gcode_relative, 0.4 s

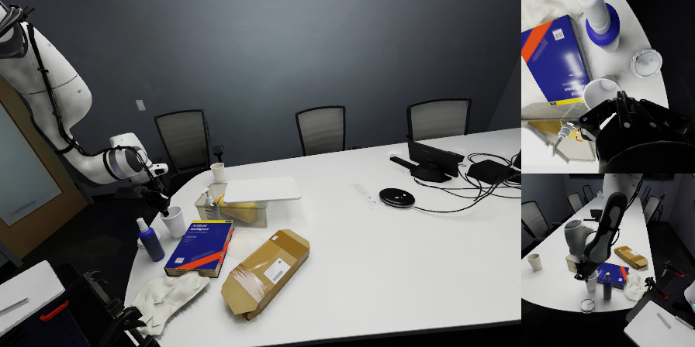R 498 252 113, 4 -11 -99, -23 97 -12, 7. Camera 205 -480 590, 72 52 -46, 54 -84 -11

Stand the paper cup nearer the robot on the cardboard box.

G91 G1 X-1.4 Y-44.0 Z55.4 A0.7 B-0.1 C-0.1 S0.3
